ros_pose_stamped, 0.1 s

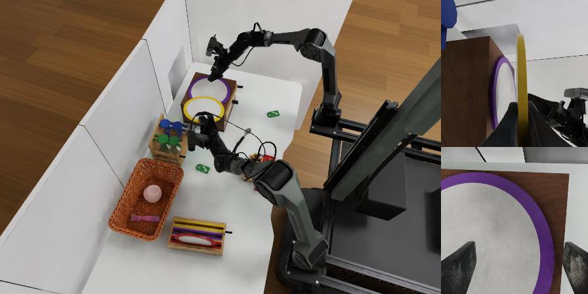R 516 -317 175, 54 23 -81, 14 -97 -18, 68. L 469 -53 200, 62 -77 -16, -1 -21 98, 6. Camera 206 568 1107, 15 -50 -85, -96 -29 0
right_pose: {position: {x: 0.5162, y: -0.3175, z: 0.1753}, orientation: {x: -0.950, y: -0.040, z: -0.291, w: 0.106}}
right_gripper: {position: 0.0676}
left_pose: {position: {x: 0.4690, y: -0.0529, z: 0.2004}, orientation: {x: 0.735, y: 0.200, z: 0.257, w: 0.595}}
left_gripper: {position: 0.0059}

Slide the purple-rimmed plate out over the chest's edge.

right_pose: {position: {x: 0.5171, y: -0.3173, z: 0.1669}, orientation: {x: -0.950, y: -0.041, z: -0.291, w: 0.104}}
right_gripper: {position: 0.0673}
left_pose: {position: {x: 0.4719, y: -0.0195, z: 0.2209}, orientation: {x: 0.760, y: 0.193, z: 0.307, w: 0.539}}
left_gripper: {position: 0.0005}
